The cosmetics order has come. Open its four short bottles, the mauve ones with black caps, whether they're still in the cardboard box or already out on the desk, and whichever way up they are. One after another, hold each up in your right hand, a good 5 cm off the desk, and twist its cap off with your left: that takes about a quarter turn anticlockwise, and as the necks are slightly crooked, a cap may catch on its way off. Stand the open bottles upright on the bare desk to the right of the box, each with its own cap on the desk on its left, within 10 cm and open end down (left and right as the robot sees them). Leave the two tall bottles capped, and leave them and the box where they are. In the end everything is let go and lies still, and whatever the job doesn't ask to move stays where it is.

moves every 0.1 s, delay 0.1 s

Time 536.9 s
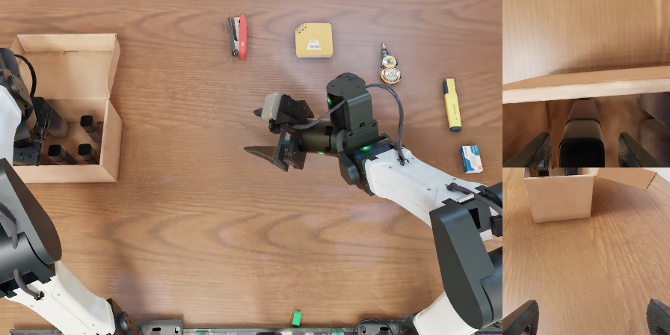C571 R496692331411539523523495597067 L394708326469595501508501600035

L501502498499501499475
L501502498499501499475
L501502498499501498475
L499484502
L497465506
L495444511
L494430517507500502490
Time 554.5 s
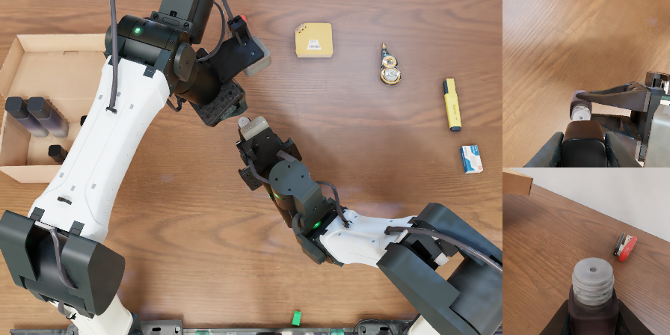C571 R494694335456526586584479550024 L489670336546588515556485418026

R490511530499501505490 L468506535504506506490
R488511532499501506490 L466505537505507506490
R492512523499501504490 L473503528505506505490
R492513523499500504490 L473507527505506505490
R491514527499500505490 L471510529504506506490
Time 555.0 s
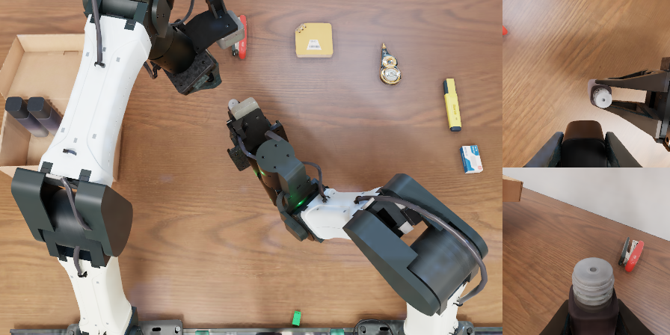C571 R489696345455523586586484549024 L479673348543590513552487416026

R489515532499500505490 L466514534504506507490
R493515524498501504490 L471514527503504506490
R493515523498500504490 L472519524504505507490
R491515526498500505490 L472522523504505508490
R490518531498500505490 L469528526503505508490
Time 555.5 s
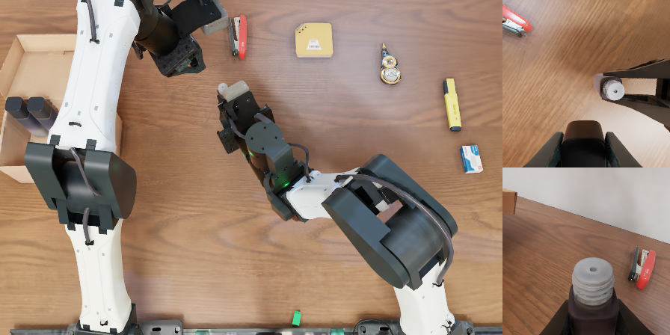C571 R482698356454519586587491549024 L471678359540591512547491412026

R495518523498501503490 L472525520502504508490
R496519520498501503490 L475530515502504508490
R495520521498500503490 L478532512503504508490
R494521524498500504490 L478540511502505508490
R498520519498501502490 L479534504499503508490
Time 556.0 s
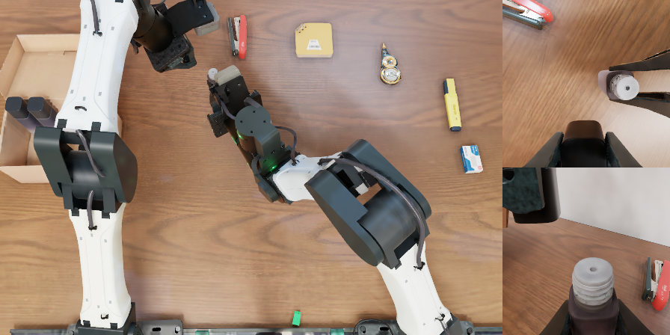C571 R478700363453517586587495549024 L466689366537592513544495410026

R501521513498501502490 L480537503499503508490
R502523510 L482544502499503508490
R502526510 L483550500498503509490
R503524509 L484539497498503508490
R505522507 L486534497498502506490
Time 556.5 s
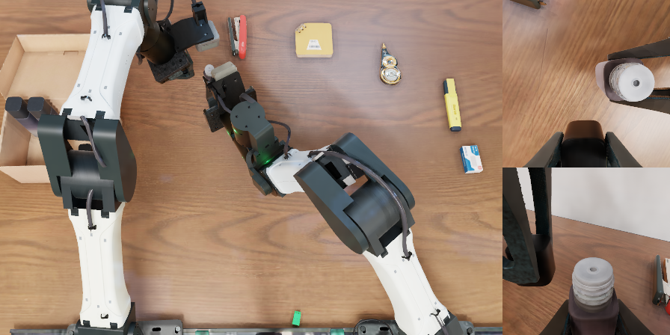C571 R476705367452516586587498549024 L464702369532594512540498408026

R506520506 L487533497499501505490
R506521506 L488533497498501505490
R506522505 L488529494497500505490
R506519505 L488521497499500504490
R506515505 L488521496498500504490
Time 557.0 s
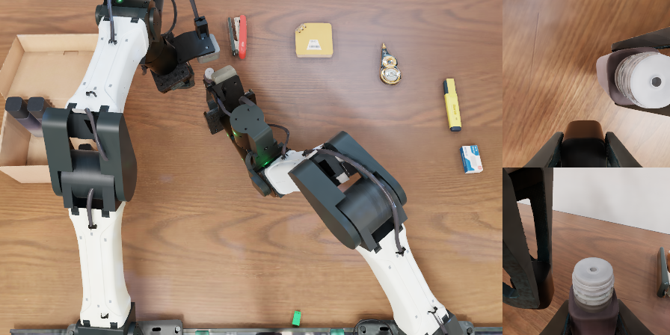C571 R476709367452517586587498549024 L463711369531594512539499408026

R506512505 L489519496498500504490
R506512505 L489520497499500504490
R507512504 L489522496498500504490
R507513504 L489522495498500504490
R506513504 L489521496498500504490
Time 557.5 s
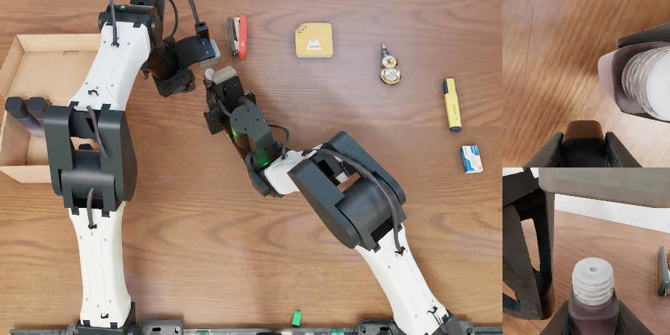C571 R475709368452516586587498549024 L463715369531594513539500408026

R507513504 L489519495498500504490
R507513504 L489516495498500504490
R507513504 L489514495498500504490
R507514504 L488512496498500504490
R507514504 L489512497498500504490
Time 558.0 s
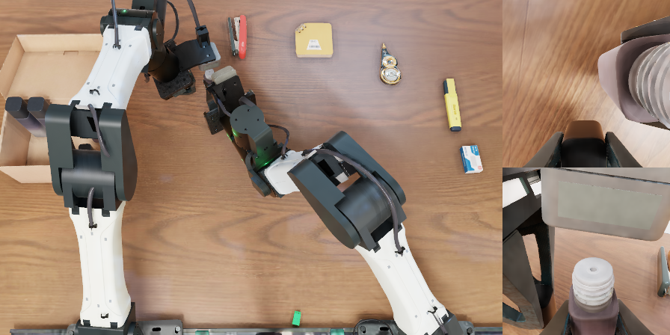C571 R476709368452516586587498549024 L463717369531594512539499408026

R506512504 L491510497498500503490
R504509503 L491508497499500503490
R503508502 L491506497
R503509502 L491506497
R503508503 L492505498
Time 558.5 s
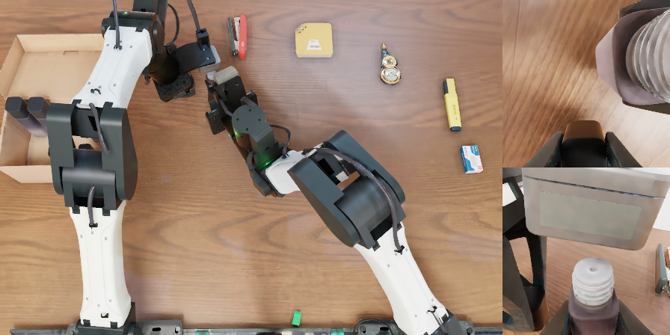C571 R476710368453517586587498548024 L462718368530595511539499408026

R503509502 L492504499
R503509502 L492504499
R503508503 L492504499
R504509503 L492504499
R503509502 L492504499
R503509502 L492504499
R503509502 L492504499
R503509502 L493504499
R503509502 L494503499
R503507502 L496502500
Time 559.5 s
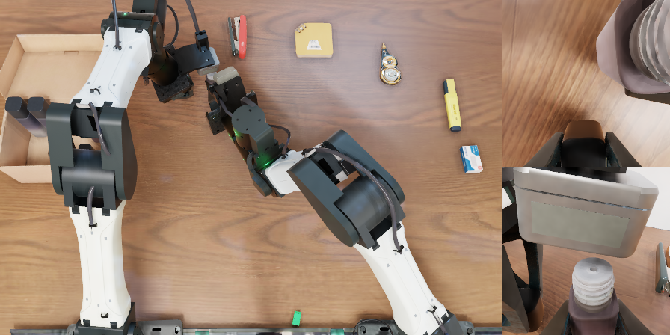C571 R476711368453517586587498548024 L461719368528595511539499408026

R503504502 L498500500
R501500502
hold
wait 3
R501505500 L500504500
R501510500 L500509500
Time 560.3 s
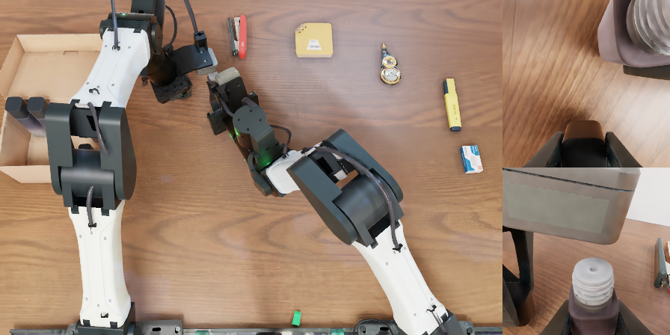C571 R477712369453517587588498548024 L460719368528595511539499408026

R501513500 L500511499
R500513500 L500512498
R500506500 L500510498
R500505499 L500507498
R501502499499500500535 L500502498499500500533
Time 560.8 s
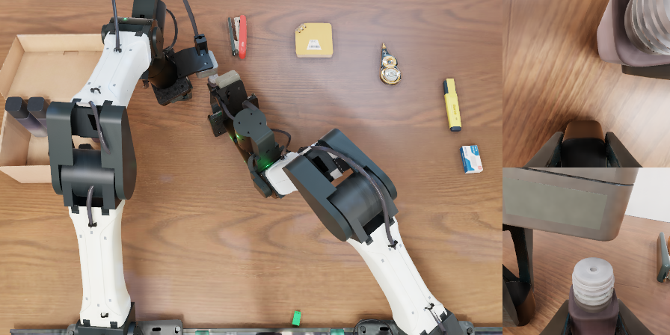C571 R477715369453516587588498548024 L460722368528595512539500408026

R501500499499500500535 L500499499499500500533
R506495489499500500526 L498487498499500500525
R512489479 L496474498
R518485468498497498500 L494461502501499500500
R518472465499494499500 L494450508505498499500
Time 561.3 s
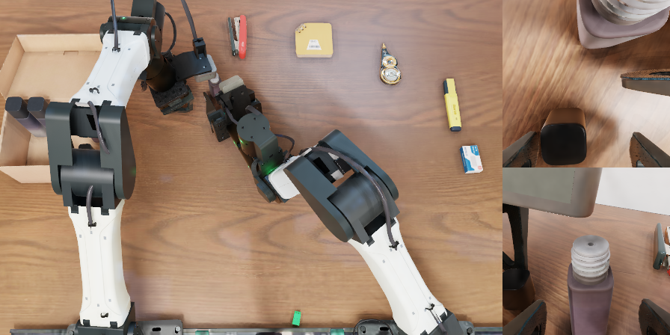C571 R480717365453519586588499548057 L459721364527596506539494408058

R515463468501489499500 L490445505507493499500
R516465472501485498500 L487440501507488500500
R517472473500483496500 L486435498507485500500
R516477472500481494500 L482438492506482500500
R513479469500480494500 L479445487505481500500
